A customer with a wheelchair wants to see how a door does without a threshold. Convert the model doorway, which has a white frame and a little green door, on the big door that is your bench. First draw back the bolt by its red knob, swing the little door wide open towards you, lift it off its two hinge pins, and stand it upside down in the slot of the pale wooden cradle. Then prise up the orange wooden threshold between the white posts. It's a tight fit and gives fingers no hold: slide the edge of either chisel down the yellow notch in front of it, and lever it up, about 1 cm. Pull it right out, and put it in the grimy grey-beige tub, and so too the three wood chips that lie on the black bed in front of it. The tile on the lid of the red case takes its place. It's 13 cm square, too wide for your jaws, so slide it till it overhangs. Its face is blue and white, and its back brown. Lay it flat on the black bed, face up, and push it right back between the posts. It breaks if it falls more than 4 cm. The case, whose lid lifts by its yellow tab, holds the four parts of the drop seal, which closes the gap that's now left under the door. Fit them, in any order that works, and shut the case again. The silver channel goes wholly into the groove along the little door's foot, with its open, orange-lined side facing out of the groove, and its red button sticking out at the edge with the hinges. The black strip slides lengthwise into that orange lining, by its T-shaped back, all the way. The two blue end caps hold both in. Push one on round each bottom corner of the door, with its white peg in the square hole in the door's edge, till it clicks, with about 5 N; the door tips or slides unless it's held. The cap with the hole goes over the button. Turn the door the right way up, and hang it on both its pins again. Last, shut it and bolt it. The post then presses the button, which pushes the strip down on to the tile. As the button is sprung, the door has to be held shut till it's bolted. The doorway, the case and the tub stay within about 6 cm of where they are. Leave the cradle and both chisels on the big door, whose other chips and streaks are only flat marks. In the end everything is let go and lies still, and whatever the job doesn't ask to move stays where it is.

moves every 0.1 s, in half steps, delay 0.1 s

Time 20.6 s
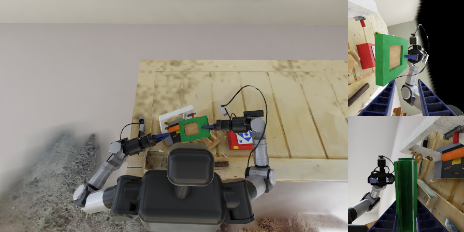C559 R537751382409538517542585531024e605749315 L489749371592489537497402479038e395752289

R543522522514482428490e526390560
R543520522514480428490e515390554
R545526524512480426490
R543524522512482428490
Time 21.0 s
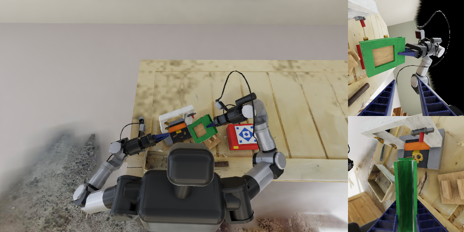C559 R546757386438578512573550546024e609729327 L489749371592489537497402479038e395752289

R541518521514482434490e481428540
R538516517513484440490e480432532
R532518516509488453490
R522522510505492464490
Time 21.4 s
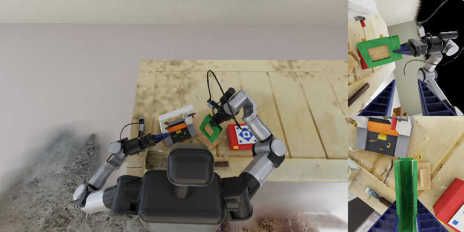C559 R555762391480597515581507558024e604716336 L489749371592489537497402479038e395752289

R509530504502496481490
R502536502e509484494
R502526502e513480491
R508506500
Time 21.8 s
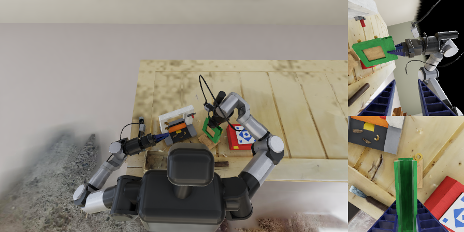C559 R556768391487598516580501560024e603714337 L489749371592489537497402479038e395752289

R500496502
R503498504
R503498504
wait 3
R502510502
R502520500504500499490
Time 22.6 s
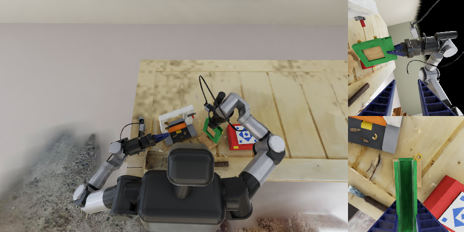C559 R557768392487598517580500560024e604713336 L489749371592489537497402479038e395752289

R502532498
R503536495e510496490
R502542498e509498492
R502544500
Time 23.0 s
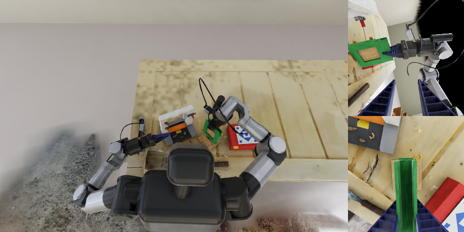C559 R557775391487598518580499560024e605714335 L489749371592489537497402479038e395752289

R500544500
R504544497
R502532498
R500524498
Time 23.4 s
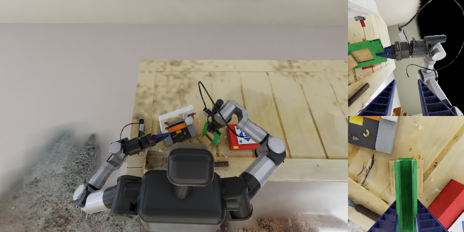C559 R557782391488598518580499560024e606716334 L489749371592489537497402479038e395752289

R500512498
R500506498
hold
hold
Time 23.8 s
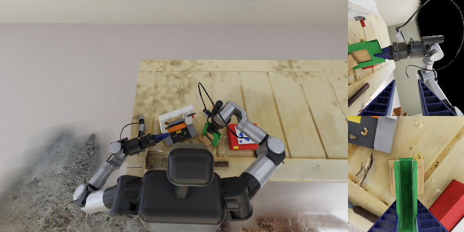C559 R557784391488598518580499560024e606717334 L489749371592489537497402479038e394751292

R500502498500500500522 L511516504507512517491
R500502498500500500522 L522534508516522531491
R500502498500500500518 L533548512523530546494
L541560510527536556500
R505474495 L545560512530538557500
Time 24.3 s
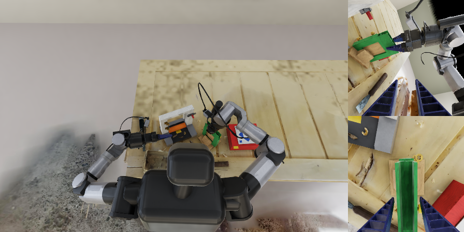C559 R557784391487598518580499560044e606716334 L496758373597515517521410462030e394744307

R510444488 L547562509530538557500
R510426488500504502500 L547562509532540559500
R509428484498506500500 L545560510532540559500
R508452476494524501511 L543560512530538557500
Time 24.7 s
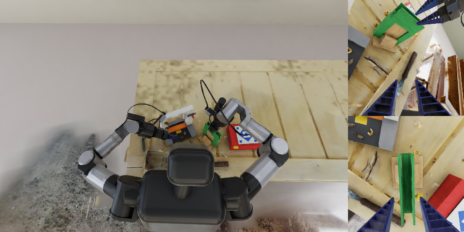C559 R559771388488598517581500558044e608711333 L504772375584554499540435435030e402734330

R504472469490540502511 L542560514530538557500e595472591
R506488456484556503506e510472490 L535560522530540557500e610474584
R505490452483566505500e515468485 L530558527528540558500
R506504450481570506500 L512562540530540557500
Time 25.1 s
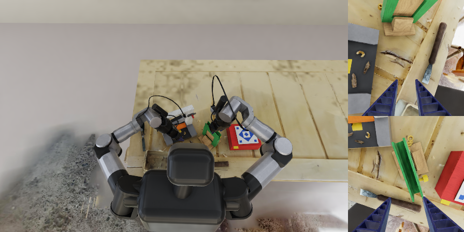C559 R559767381490599512596507527054e609707331 L511783379558581493540464416030e420728345

R505514450481570508500 L503564548528542558500
R504532448480570510500 L485562558524538552500
R504542448480572510500 L476556564521534545500
R504556446478572512500 L470544555515522534500
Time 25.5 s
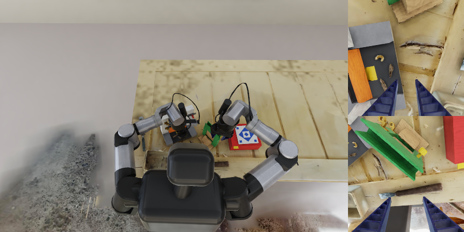C559 R560772370487599504593514466054e614706325 L509797391518598500517497402030e444722354

R504564446480570512500 L479530537509514523500
R505574444478570512500 L487514519504506509500
R503580442478570512500 L497506505
R503584442476570513500
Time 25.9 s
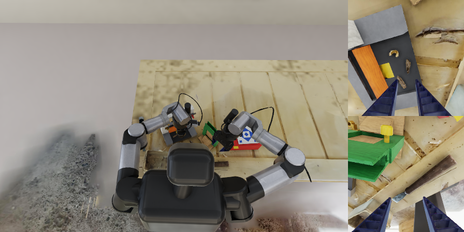C559 R560784362478598500566515427054e620708317 L507801395509600503512502401030e452722354

R503584442476570513500
R504572446478564510500
R503560451482558510500
R501540465487542507500
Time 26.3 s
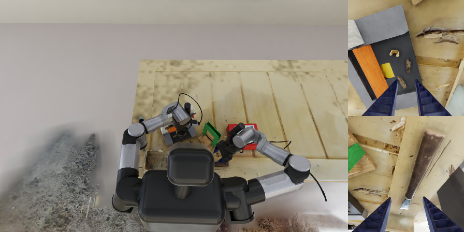C559 R560799352469595499522506403054e624709307 L507801395509600503512502401030e452722354

R502526471489528504500
R499512486494514501500
R502506491
R499502496
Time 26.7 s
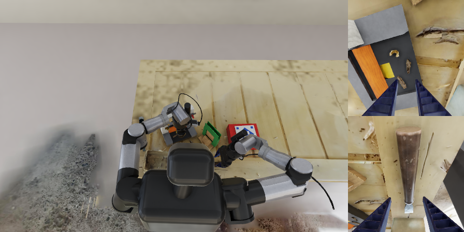C559 R560803348466594499504501400054e625709304 L507801395509600503512502401030e452722354

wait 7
L502518500500500500495
L506536497500500500495
L503548495
L504546497
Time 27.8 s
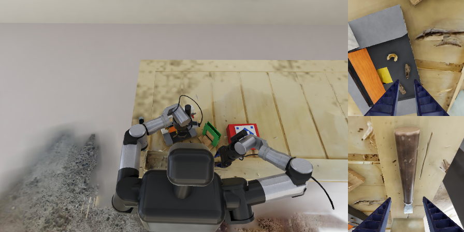C559 R560803348466594499504500400054e625709304 L508807395509600503511502401026e454724354

L502536498
L500524500
L498512502500498500474
L498504500500498500474
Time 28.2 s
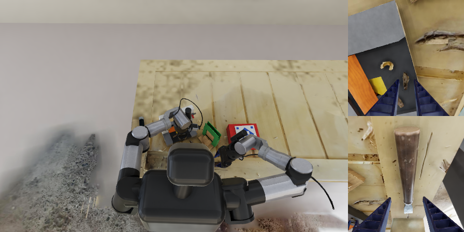C559 R560803348466594499504500400054e625709304 L509812394509600503512502401013e455727353

L496500501500498500487
L496500501500500500492
L498500500500500500492
L498500500500500500492
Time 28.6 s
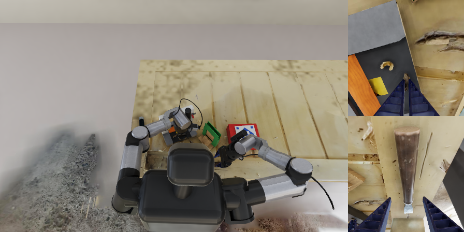C559 R560803348466594499504500400054e625709304 L508812394509600503512502401008e455727353

L494474503
L491446506
L493438507500500502492
L497446505
L498470502
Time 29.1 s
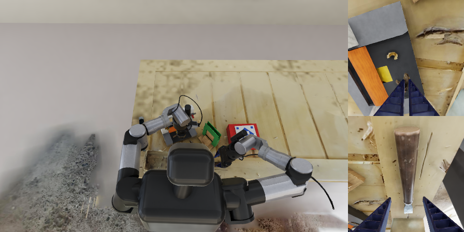C559 R560803348466594499504500400054e625709304 L507803395508600503512502401008e453723354

L499488504
hold
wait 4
L499488472495488507492
L497478444489476516492
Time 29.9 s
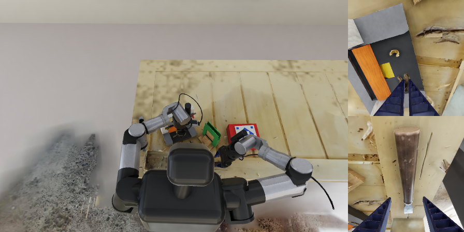C559 R560803348466594499504500400054e625709304 L506801393506600502517501401008e453721354

L483472412484462523492
L465470395481450528492
L444474393479448529492
L435478395479446527492
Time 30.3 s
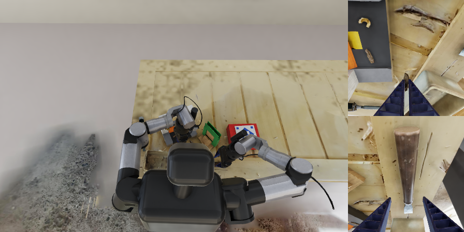C559 R560803348466594499504500400054e625709304 L501795376491599489545495411008e453719355

L421486399479446527492
L418492402478448525492e437490500
L418498414480452522492e432484497
L417502429484456523492
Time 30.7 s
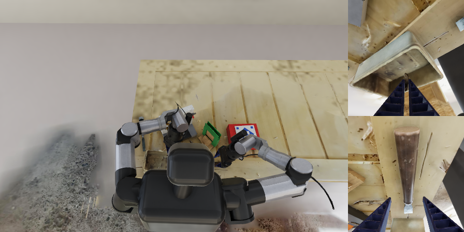C559 R560803348466594499504500400054e625709304 L483792353481592466580495441009e441719354

L434508444487466519492
L447510457489476514492
L468530474493486507492e481494496
L481552485497492505492e498498500
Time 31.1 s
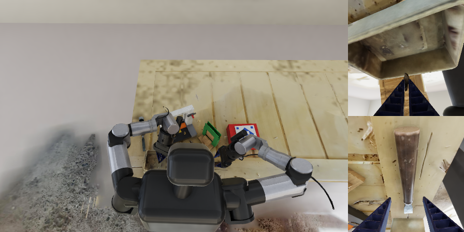C559 R560803348466594499504500400054e625709304 L473794345479587456590499457009e433720353

L491568496
L496578499
L498566498
L498548498
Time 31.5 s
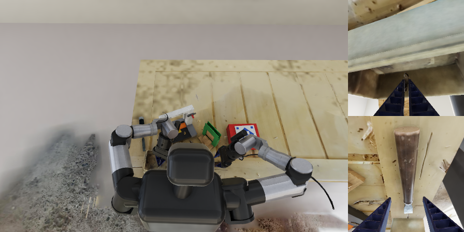C559 R560803348466594499504500400054e625709304 L472807344479587455591500459009e434723353

L500524500500500500522
L498510498500500500522
L498504500500500500516
Le502492502
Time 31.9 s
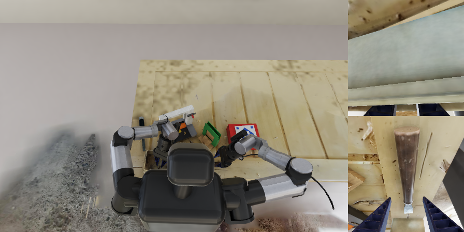C559 R560803348466594499504500400054e625709304 L472812343479587454591500459029e435725352

Le502492502
hold
hold
hold
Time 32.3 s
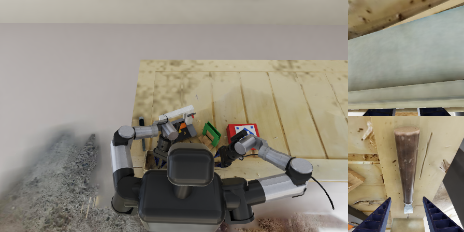C559 R560803348466594499504500400054e625709304 L472812343479586454591500459029e435723353

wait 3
L500470500
L500440500
L502422502
L502418500
L508438511506500497500
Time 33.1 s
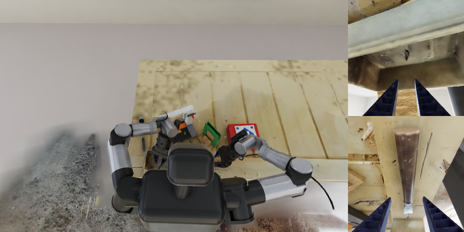C559 R560803348466594499504500400054e625709304 L472798343479586454591500459029e433717353

L516462521511498496500e501452504
L542482549529494492500e507452503
L560492576547490489500
L577496591556490483500
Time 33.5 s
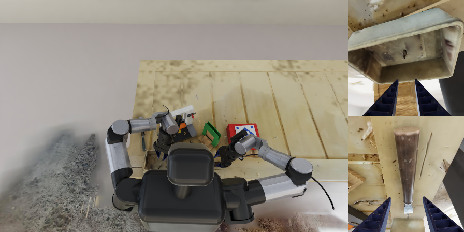C559 R560803348466594499504500400054e625709304 L479793353486595472593503464029e434709354

L583500600562488482500
L587506599562488482500
L585514593562488484500
L581524592560488484500e540530506
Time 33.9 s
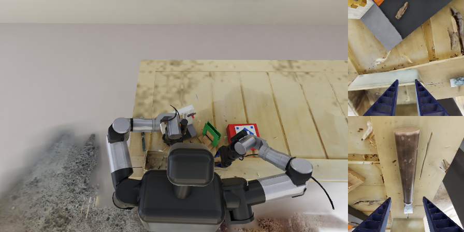C559 R560803348466594499504500400054e625709304 L495794373498599512597505475029e437706354

L578530589556490485500e546550507
L565534573544488485500
L553532565536490487500
L534524550527492491500
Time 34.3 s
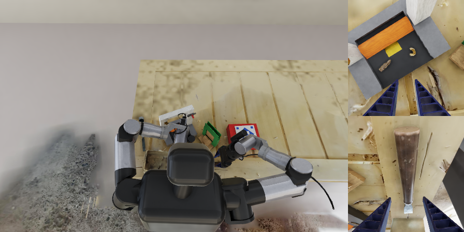C559 R560803348466594499504500400054e625709304 L511800394506585552599501486029e446713355

L523518534517494495500
L509510517508498498500
L503506504
L500502498
